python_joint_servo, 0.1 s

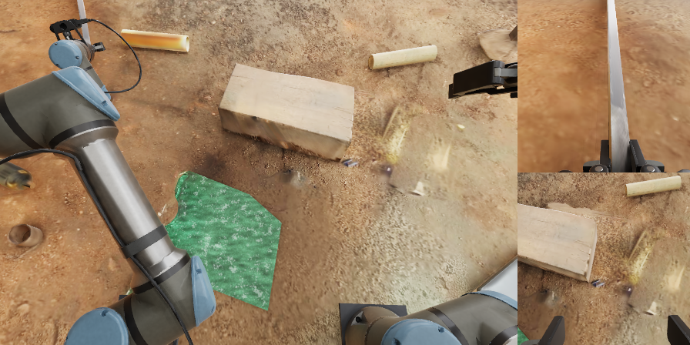R joints -72 -55 -110 -79 83 14, 378 -329 500, 48 1 -88, 3 -100 0, 88. L joints -57 -155 -64 2 83 6, 902 658 105, 75 33 -57, 39 -92 0, 19. Camera 82 -8 834, 42 3 -91, 3 -100 -2
right.servo_j([-1.257, -0.952, -1.921, -1.371, 1.449, 0.249])
right.gripper.move(0.088)
left.servo_j([-0.999, -2.701, -1.109, 0.031, 1.453, 0.099])
left.gripper.move(0.019)

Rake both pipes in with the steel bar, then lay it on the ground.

left.servo_j([-0.998, -2.703, -1.105, 0.007, 1.454, 0.101])
left.gripper.move(0.000)
